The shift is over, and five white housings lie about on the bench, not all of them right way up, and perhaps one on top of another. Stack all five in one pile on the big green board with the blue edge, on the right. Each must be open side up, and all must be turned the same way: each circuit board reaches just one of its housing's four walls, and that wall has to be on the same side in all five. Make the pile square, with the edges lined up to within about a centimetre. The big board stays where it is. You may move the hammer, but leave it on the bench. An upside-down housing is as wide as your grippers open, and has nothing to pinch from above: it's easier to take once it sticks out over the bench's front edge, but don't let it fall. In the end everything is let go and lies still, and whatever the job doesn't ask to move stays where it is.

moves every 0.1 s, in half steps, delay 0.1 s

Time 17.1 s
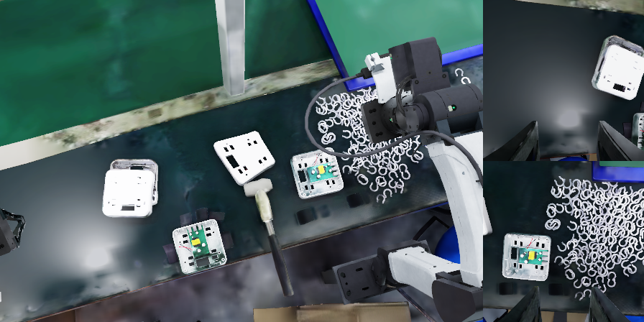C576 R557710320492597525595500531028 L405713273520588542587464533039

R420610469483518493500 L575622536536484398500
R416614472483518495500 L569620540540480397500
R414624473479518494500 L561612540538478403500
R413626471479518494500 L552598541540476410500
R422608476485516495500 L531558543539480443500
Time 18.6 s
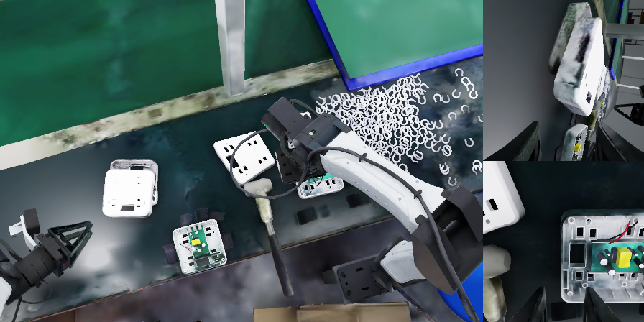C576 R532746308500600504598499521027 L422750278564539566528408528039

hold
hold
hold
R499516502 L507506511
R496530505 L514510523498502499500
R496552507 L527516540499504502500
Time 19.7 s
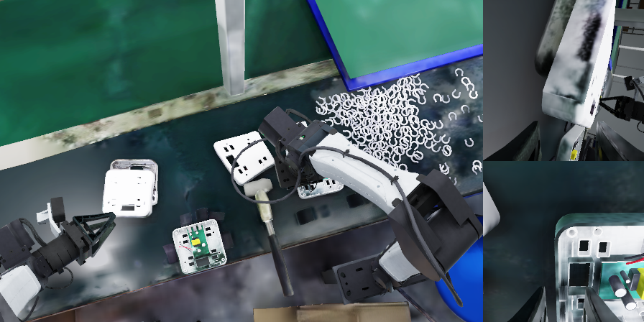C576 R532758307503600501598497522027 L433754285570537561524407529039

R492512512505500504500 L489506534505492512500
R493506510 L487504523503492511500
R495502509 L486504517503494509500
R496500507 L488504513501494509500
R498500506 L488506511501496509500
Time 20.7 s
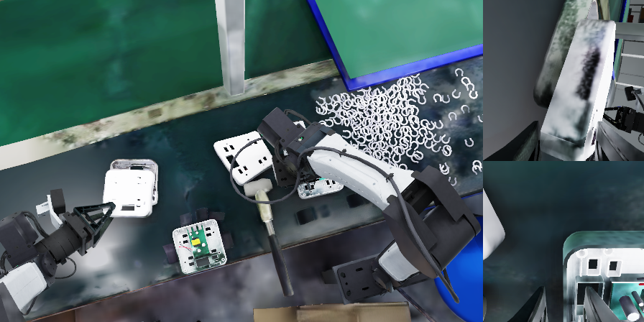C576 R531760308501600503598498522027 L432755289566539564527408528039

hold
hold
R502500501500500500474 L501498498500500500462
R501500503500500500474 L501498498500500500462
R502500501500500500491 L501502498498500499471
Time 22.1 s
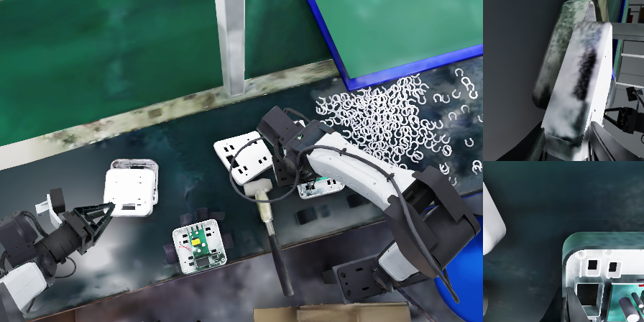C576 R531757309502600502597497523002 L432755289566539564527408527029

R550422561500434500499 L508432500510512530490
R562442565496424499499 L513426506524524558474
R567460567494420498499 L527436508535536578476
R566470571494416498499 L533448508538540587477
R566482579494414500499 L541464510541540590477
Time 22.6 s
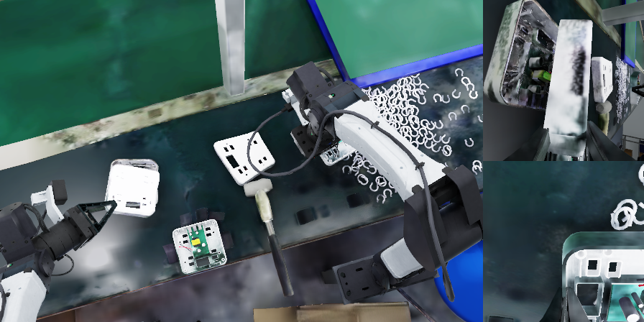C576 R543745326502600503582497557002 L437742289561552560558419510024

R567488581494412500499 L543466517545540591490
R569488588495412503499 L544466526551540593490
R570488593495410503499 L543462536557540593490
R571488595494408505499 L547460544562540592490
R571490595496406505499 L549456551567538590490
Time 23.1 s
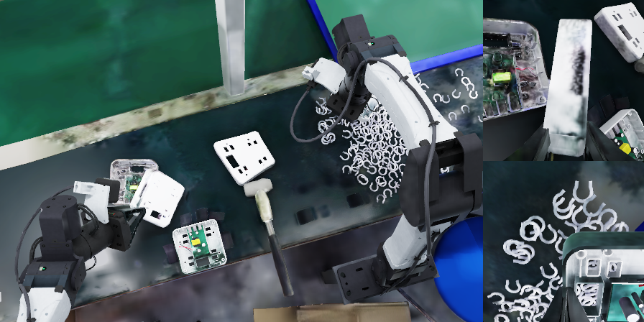C576 R559744347502600502548497588002 L451742287547569554588464469024

R572496591496404507499 L557452559571536589490
R572502587493402508499 L560454563572534587490
R565516581493400508499 L568458565572532587490
R559528575493398508499 L572458566572530585490
R534534538493422508499 L578458566572528585490
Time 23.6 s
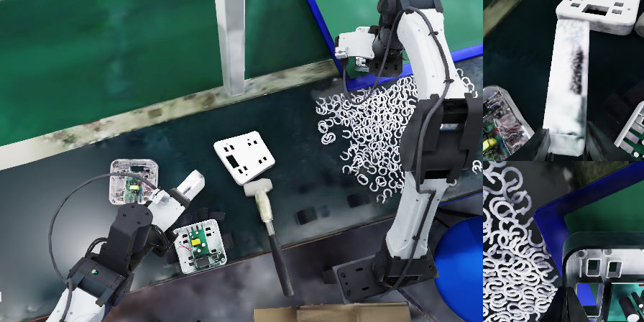C576 R576747370500600502497498600002 L469740291530570565573528437023

R513532512493448508499 L581458563573528583490
R495516490493470508499 L589454563575526582490
R488506492495482509499 L600446564576524580490
R488506492496490507499 L612440564576522578490
R488506492496494507499 L623436563577518576490
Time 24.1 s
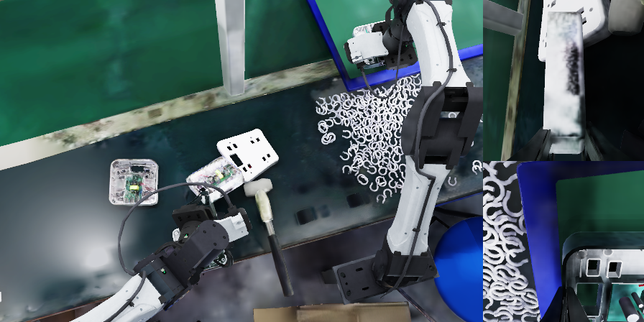C576 R579750372499600501476499597002 L488743296512557581519579442022

R488506492496496507499 L629432563576514572490
R488506492496498507499 L632430560575508569490
R490506493496498505499 L630430555570502564490
R494506492494500505499 L626434547565496560490
R496506492 L595436538550492536490
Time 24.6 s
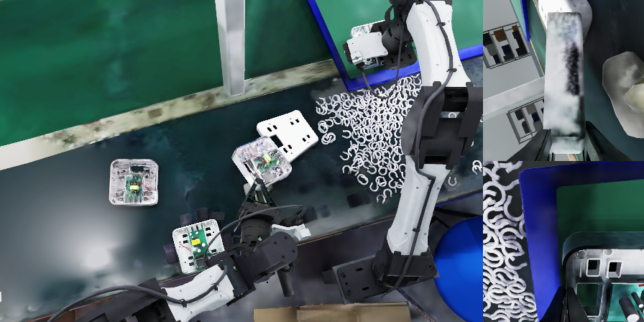C576 R578750372497600500475499597002 L512744303504532595467590471022

R498504493 L566440529535490515490
L530444520521490498490
R502494501 L514452515516492488490
R501494503 L507466511512492487490
R501494503 L505472510511494485490
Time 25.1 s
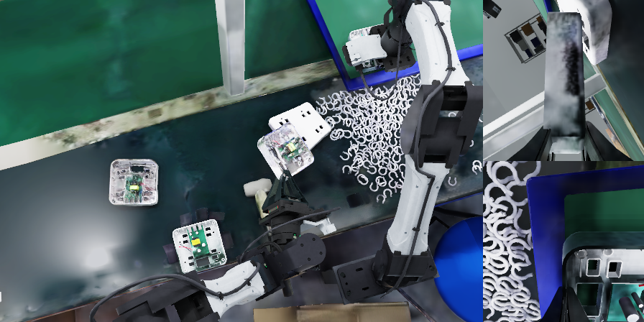C576 R577752371496600497475502597002 L522739306499518598450585484022

R501494503 L508474509510496482490
R501494504 L510474509510496482490
R501494504 L508478509507496483490
R501494504 L506482506507498485490
R501496504 L503488503503498490490
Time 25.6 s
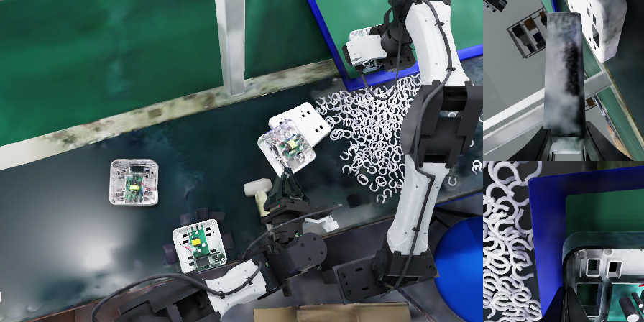C576 R577751371496600497475502597002 L523737307498515599454588486022

R501496503 L501496503502500494490
hold
hold
hold
hold
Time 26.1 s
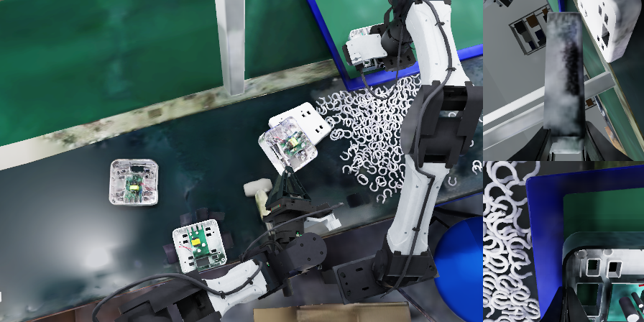C576 R577751371496600498475501597002 L523736307498514599457589487022

hold
R500504500
R500510500
R500514500
R502520501
R501524498
R501528498
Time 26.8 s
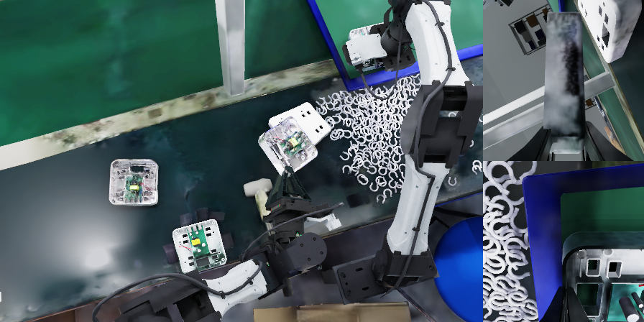C576 R577752372496600498475500597002 L523736307498514599457590487022

R500530500
R500530500
R501530498501498498499
R501532498
R501526498
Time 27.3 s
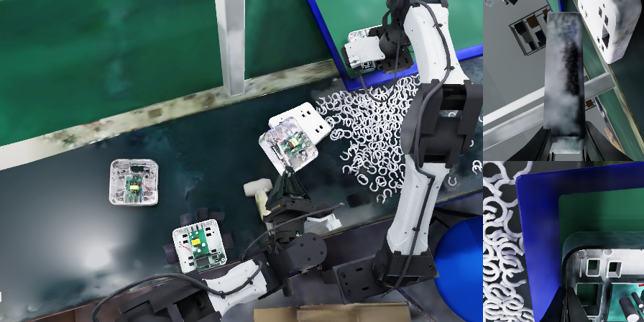C576 R577755371496600498475500597002 L523736307499514599457590487022

R502518501
R501516498
R502516494
R502516494
R500516494
R500500500500500500499
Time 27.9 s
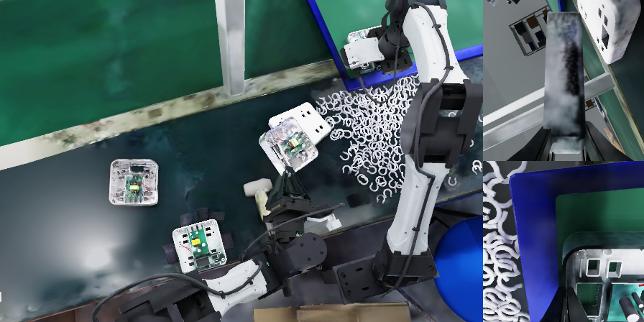C576 R577756372496600500475499597002 L523736307499514599457589487022

hold
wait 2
R500500500500500500525
R500500500500500500525
R500500500500500500518
hold
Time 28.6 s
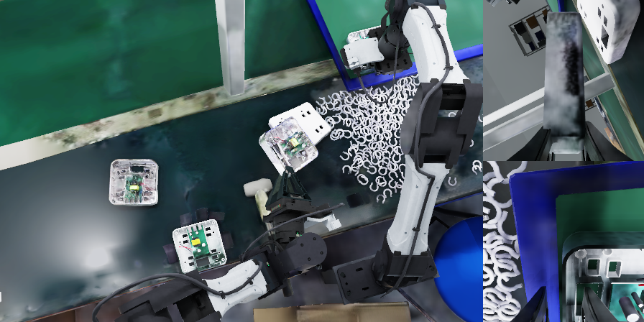C576 R577756372496600500475499597026 L523736307499514599457589487022

hold
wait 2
R498470499500506500500
R498440499500512500500
R486422490500542500500
R474420475500572500500
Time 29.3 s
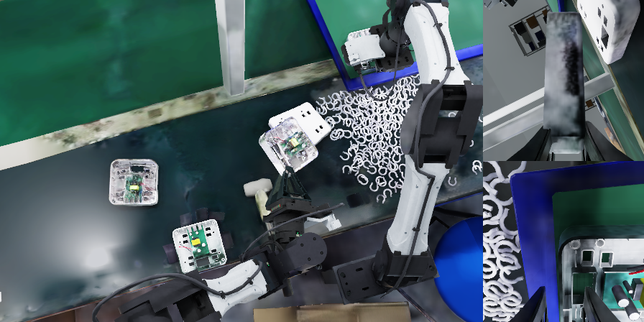C576 R577750374496600502480497598026 L523736307499514599457589487022

R458430454498594499500
R445428447502604501500
R441430446506608502500
R443438449508612502500
R443448453508612502500
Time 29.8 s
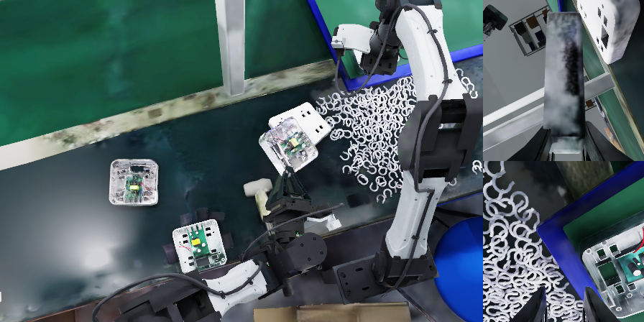C576 R568741363497600501535500593026 L523736307499514599457589487022

R442454457509612505500
R438458458511612505500
R438458456510612507500
R438458458512610510500
R437458460514610510500
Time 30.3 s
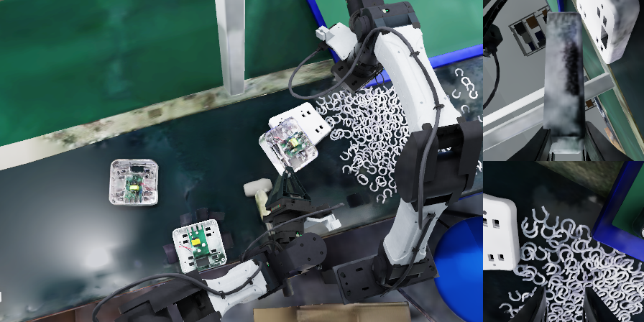C576 R557736352498600503580500560026 L523736307499514599457589487022

R439462460513610512500
R437462460510608514500
R438462462510608516500
R438464462510608516500
R441464461509608518500
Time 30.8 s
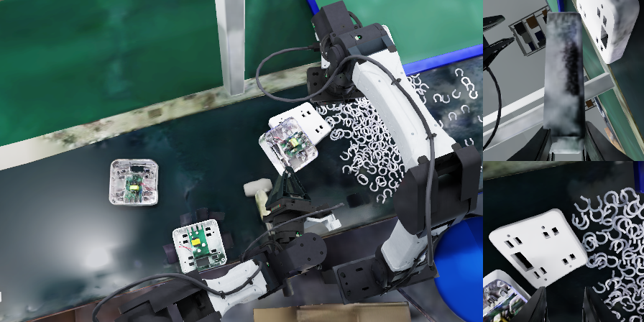C576 R541730340495600507600505498026 L523736307499514599457589487022

R441464461509606518500
R443464461509606519500
R442464463508606521500
R446466465507592519500
R448466465507578517500
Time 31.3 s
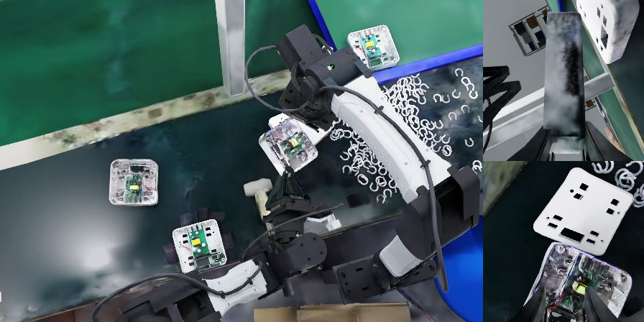C576 R527726328491599510582513445026 L523736307499514599457589487022

R468474482507554511500
R489478496508536507500
R503482509510524503500
R507482513510514501500
R507482511510508501500
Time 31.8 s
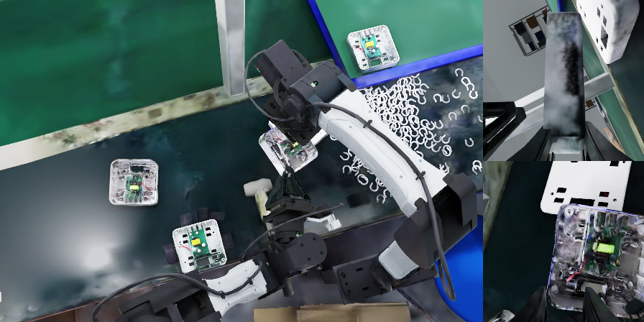C576 R522725324490599511568515429026 L523736307499514599457589487022

R507482511511506499500
R505482510510504501500
R501486509508502500500
R500492506
R498498506
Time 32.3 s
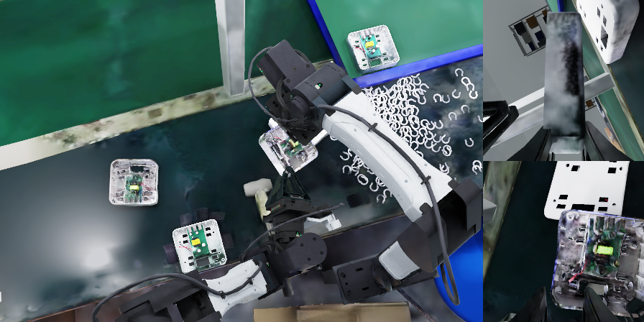C576 R523723325491598515566517427026 L523736307499514599457589487022

R497500503
hold
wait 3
R502508507497506501500
R507516517494514500500
R504536520489524501500
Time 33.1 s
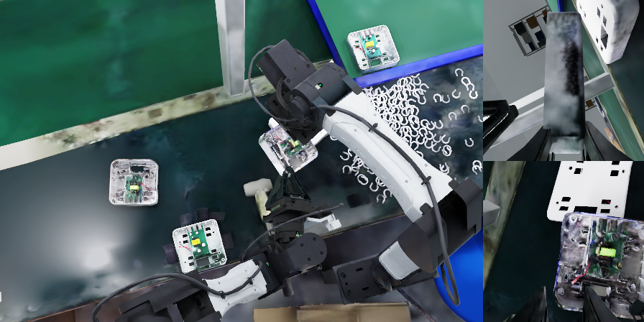C576 R523723326490598516566518427026 L523736307499514599457589487022

R499556523485532500500
R484574510485524500500
R475582501487516500500
R475576492492508500500
R476570489492504500500
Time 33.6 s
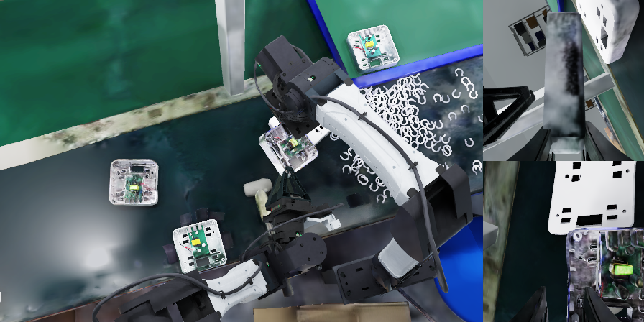C576 R522731330492599514555516418026 L523736307499514599457589487022

R478558489492502500500
R484552491492502498500
R490542491492500498500
R495538488492500498500
R500532487490500497500
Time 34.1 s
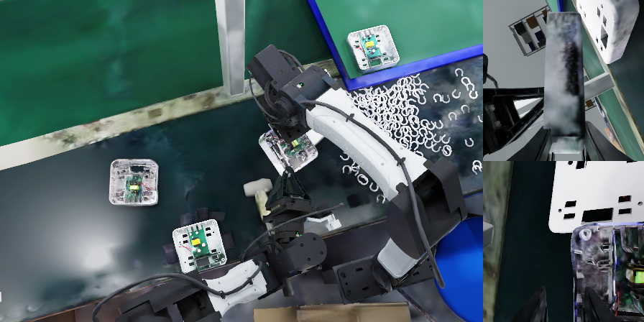C576 R519735330491598515554518418026 L523736307499514599457589487022

R500530485491500495500
R500528485491500495500
R500528485491500495500
R502528488491500495500
R503520490492500498500
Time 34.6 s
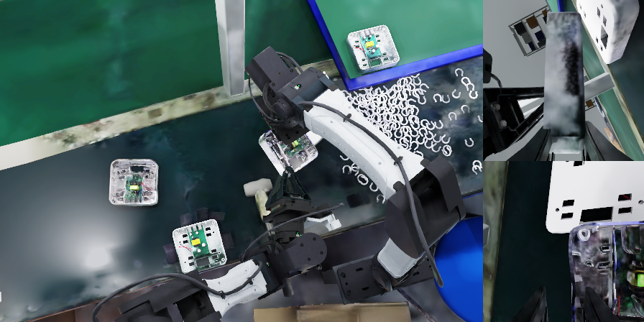C576 R519737329492599514554516417026 L523736307499514599457589487022

R500510494
hold
hold
hold
hold
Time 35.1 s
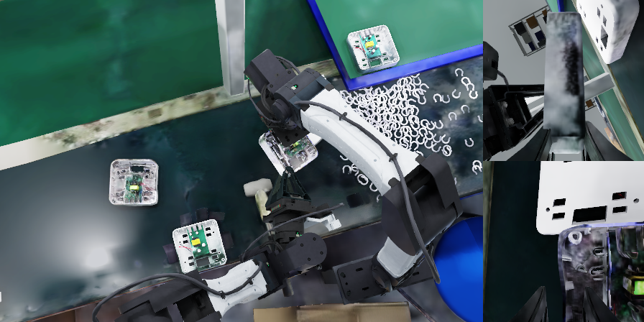C576 R519739328492599511554513417026 L523736307499514599457589487022

hold
R502498501500500500474
R502498501500500500474
R502498501500500500491
hold
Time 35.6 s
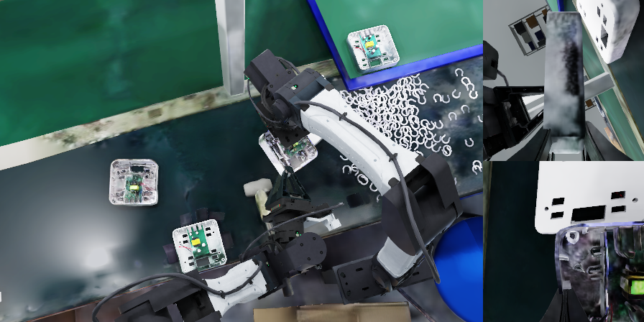C576 R519739328492599511554513417002 L523736307498514599457589487022

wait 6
L500500500500500500535
L500500500500500500535
L500500500500500500529
hold
hold
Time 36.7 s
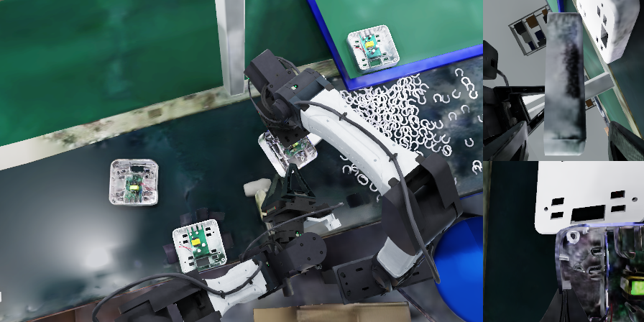C576 R519739328492599511553513416002 L523736307498514599457589487055

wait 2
L499496475
L501494450
R504500528502496501499 L500494446489502476500
R508502555502494501499 L501482454480504448500
R533502583509474499499 L496470474470498426500
R557506595512452495499 L495476484465496418500
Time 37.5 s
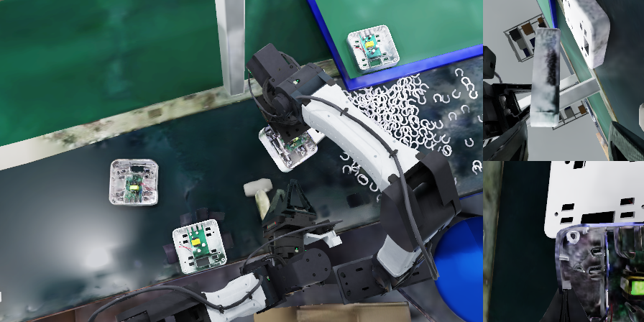C576 R520739334491599512555515418002 L524737299503521598469593481056

R578504593517436493499 L493494483456492417500
R579500596521424492499 L492508485449488420500
R576496599524418491499 L492508485443478420500
R576496601527414487499 L494498486440470417500
R577498603530412484499 L493494483438460416500
